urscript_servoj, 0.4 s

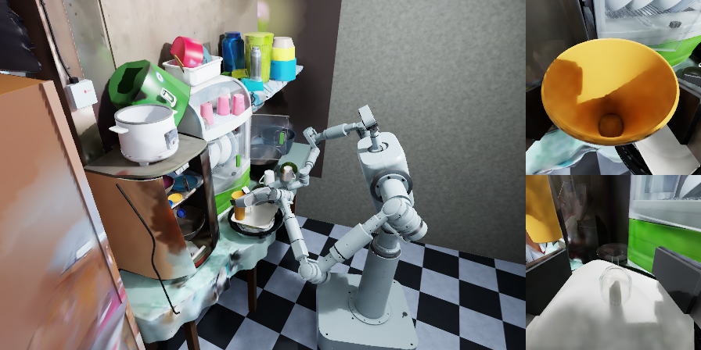R joints -12 60 1 -105 -27 53 93, 695 -116 187, 90 40 -17, 41 -91 -1, 86. L joints -156 -77 149 -103 -18 59 -31, 750 48 293, 65 -54 -53, -64 -77 0, 76. Base. Camera 461 1326 1238, 11 -85 -52, -99 -13 0
servoj([-0.2133, 1.0527, 0.0200, -1.8298, -0.4762, 0.9170, 1.6155]) # right
rq_move(4) # right
servoj([-2.7237, -1.3446, 2.6052, -1.7890, -0.3191, 1.0366, -0.5404]) # left
rq_move(36) # left
set_base([0.000, 0.000, 0.0000])

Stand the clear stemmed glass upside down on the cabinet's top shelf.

servoj([-0.2109, 1.0539, 0.0138, -1.8136, -0.4818, 0.9123, 1.6143]) # right
rq_move(5) # right
rq_move(47) # left
set_base([0.000, 0.000, -0.0002])
